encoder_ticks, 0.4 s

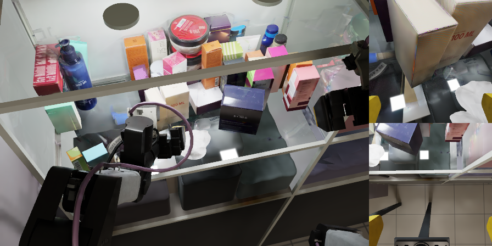R joints -21 63 91 -91 -10 -18, 194 -274 312, 48 -1 -88, -2 -100 0, 94. L joints -23 95 34 30 2 -13, 382 57 72, 77 -38 -52, -30 -93 22, 93. Camera -101 97 820, 55 -12 -83, -22 -98 0
1807,2765,3084,1016,1938,1845,94,1784,3130,2436,2386,2074,1897,93

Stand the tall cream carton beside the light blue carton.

1807,2765,3084,1016,1938,1845,94,1968,3189,2529,2360,2500,2187,94
